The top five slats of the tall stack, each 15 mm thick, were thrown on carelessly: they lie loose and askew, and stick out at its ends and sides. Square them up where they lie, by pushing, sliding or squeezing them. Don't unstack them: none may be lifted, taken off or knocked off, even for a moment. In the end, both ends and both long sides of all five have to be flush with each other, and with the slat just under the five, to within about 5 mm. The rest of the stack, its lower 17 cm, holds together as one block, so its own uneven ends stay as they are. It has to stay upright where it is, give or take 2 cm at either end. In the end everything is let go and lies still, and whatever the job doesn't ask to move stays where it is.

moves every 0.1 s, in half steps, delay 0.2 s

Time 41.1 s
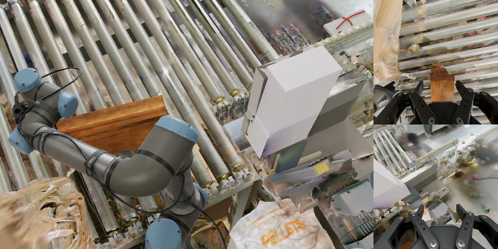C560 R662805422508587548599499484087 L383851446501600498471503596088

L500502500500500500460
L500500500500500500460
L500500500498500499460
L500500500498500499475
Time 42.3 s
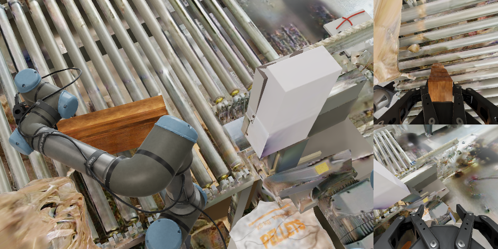C560 R662805422508587548599499484087 L383851446501600498471503596053

L500500500500500500535
L500500500500500500535
L500500500500500500535
L500500500500500500523
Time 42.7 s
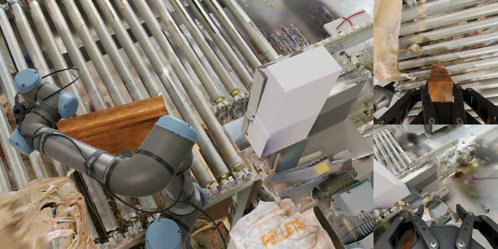C560 R662805422508587548599499484087 L383851446501600498471503596070

L500500500500500500512
hold
hold
hold
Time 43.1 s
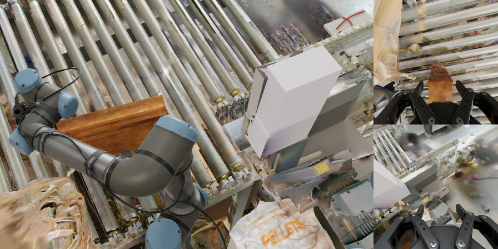C560 R662805422508587548599499484087 L383851446501600498471503596088

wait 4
L500474500500516500500
L499448502500532500500
L500422506500546500500
L503418509500546500500
L502444507501570498500
L501476502501592498500
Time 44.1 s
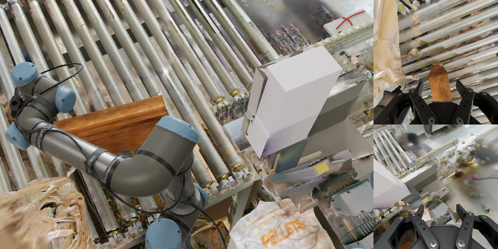C560 R662805422508587548599499484087 L383840447501600497494503600088

L500498500501610496500
L500500500501608498500
L500500500501568498500
L500500500500528500500
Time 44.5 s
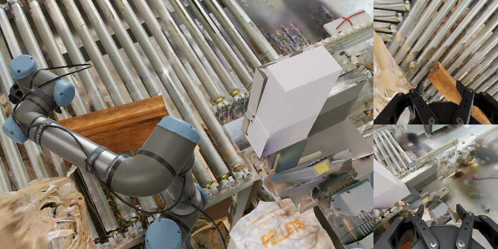C560 R662805422508587548599499484087 L383837447501600497559501581088

hold
hold
L514500515500504500500
L551508553499514498500
L605518602499526498500
